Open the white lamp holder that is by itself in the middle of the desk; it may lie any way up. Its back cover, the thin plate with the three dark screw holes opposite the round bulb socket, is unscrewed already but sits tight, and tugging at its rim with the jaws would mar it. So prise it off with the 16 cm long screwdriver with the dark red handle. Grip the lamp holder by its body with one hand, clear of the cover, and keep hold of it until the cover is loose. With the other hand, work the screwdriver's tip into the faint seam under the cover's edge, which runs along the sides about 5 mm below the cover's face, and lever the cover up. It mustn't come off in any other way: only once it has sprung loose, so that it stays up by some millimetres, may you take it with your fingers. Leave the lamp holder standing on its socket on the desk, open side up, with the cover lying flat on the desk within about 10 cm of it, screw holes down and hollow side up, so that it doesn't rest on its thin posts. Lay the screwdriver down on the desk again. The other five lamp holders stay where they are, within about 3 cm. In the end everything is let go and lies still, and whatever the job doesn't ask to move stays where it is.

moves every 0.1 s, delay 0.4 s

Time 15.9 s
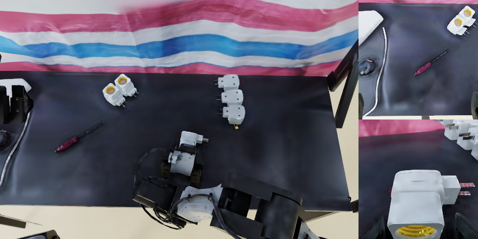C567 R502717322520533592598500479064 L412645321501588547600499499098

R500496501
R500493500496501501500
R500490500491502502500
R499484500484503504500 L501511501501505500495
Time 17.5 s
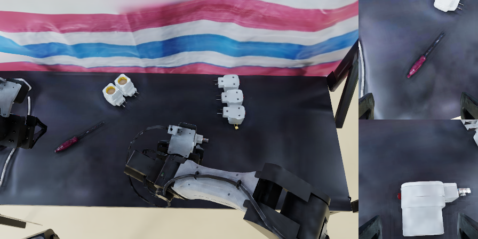C567 R501710321519570568597497475069 L413670320519588544595494470075

R500489496481499505500 L504526511509519498500
R501489496480499505500 L504529510509520498492
R502492494478498505500 L505530511510522498492
R501492494480498504500 L505526509509519498495
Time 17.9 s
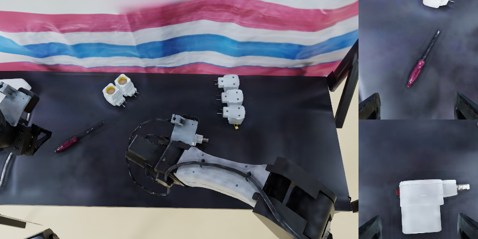C567 R501709321516582554597497475069 L414681321529585544588495453064

R501493494480498504500 L505528508509519497491
R502497492480498503500 L505524508510518497492
R502500492480498502500 L505524507509517497500
R503503493483499501500 L505518506507514497500
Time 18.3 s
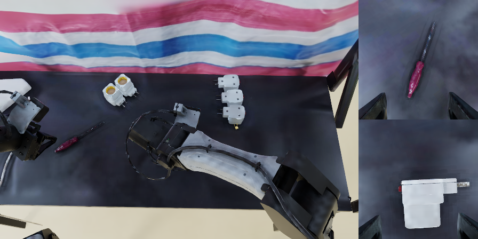C567 R500706322511591540597499475069 L414693322538583540578494438056

R503504492483499501500 L505513505507512497495
R503503492484499501500 L504511505507510497495
R502501494485499501500 L504511503506509497500
R502500495486499501500 L505510501504508496500
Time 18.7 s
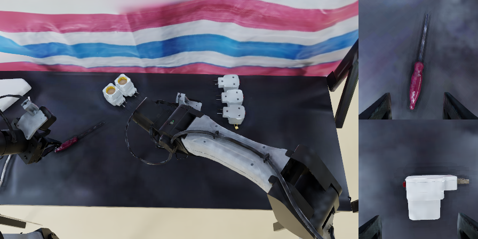C567 R500703322507596527597500477069 L415702323545581537568496427048

R502501494487499501500 L505508501504507496500
R503501494488499501500 L505507501503506496500
R503500494483499502500 L505504500503504496500
R503498495477499503500 L505502499502503496500
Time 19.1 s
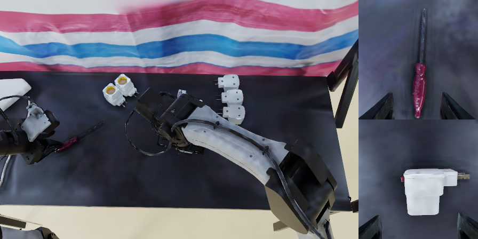C567 R500703321505598517598499478069 L415706324548580537562499421043

R502498495475499504500 L505499499501501496500
R504498491475499503500 L505499499501501496500
R505499486480499501500 L505499499501501495500
R504499485486499500500 L505499499501501495500
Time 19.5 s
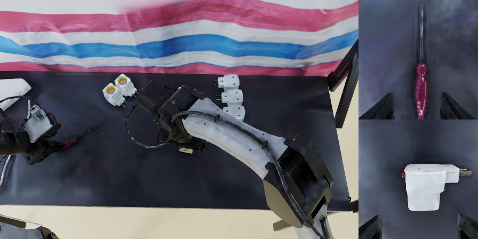C567 R499702321502600506598499479069 L415708324550579536558500419043

R504500487490499500500 L505500498500501496500
R503500491493500500500 L504500498
R502500493494500500500 L503500498
R502500494495501500500 L502500498
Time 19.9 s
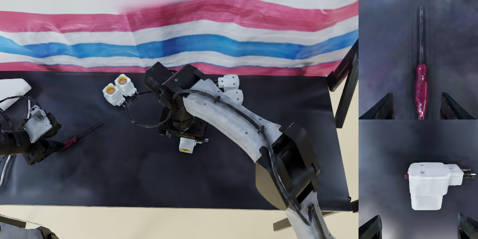C567 R500702322499600492598500480069 L415707325551578537558500419043

R501500495496501500500 L501501498
R501501497497501500500
hold
hold
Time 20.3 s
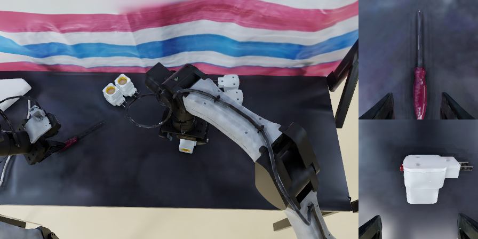C567 R500701321499599488598499480069 L416707325553576537558500418043

hold
R500500502
hold
hold
